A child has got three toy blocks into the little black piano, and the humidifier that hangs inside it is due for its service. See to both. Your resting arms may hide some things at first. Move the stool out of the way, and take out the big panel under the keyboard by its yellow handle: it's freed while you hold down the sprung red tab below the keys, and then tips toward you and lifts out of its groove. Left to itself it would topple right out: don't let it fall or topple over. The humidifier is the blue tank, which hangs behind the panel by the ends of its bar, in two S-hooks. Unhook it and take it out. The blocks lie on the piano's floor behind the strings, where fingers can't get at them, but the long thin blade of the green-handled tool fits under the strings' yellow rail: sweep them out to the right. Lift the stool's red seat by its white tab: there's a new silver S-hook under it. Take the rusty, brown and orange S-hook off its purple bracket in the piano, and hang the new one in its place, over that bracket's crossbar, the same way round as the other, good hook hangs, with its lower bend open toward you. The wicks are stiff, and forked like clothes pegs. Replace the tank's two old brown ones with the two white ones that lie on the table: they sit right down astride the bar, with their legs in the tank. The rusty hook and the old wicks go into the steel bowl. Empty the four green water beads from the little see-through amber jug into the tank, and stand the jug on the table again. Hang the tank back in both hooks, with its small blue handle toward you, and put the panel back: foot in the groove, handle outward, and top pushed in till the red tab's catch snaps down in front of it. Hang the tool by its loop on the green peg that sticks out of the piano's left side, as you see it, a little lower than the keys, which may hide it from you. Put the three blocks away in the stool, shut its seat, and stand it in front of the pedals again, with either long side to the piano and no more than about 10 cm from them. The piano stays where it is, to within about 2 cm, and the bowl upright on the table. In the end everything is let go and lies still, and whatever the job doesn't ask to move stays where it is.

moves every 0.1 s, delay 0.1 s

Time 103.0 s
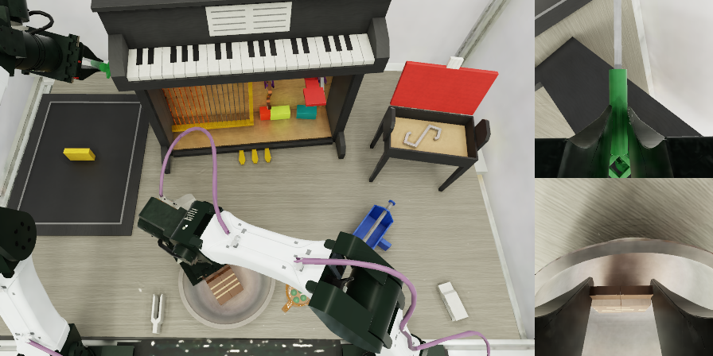C565 R474699289492599515582498558061 L419642376506579561525440576016

R500498500 L505500501
R500498500
R500498500
R500487500
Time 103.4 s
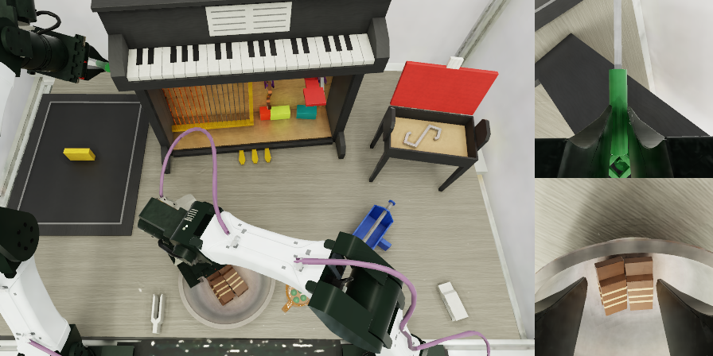C565 R474699289492599515582498558068 L420642376506579561526440576016

R500476500
R500461500 L501503501
R499449500 L501507501
R501457499 L501506501
R507459500501500501500 L501502501
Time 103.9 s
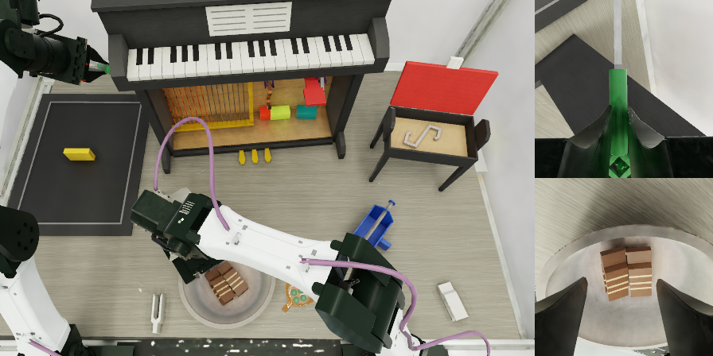C565 R472691290491598515582498558068 L420645376506580560524441577016

R511460502502501500500 L500500500
R513461512508503503460
R513462523513504506460
R519469534520507509469 L500501498
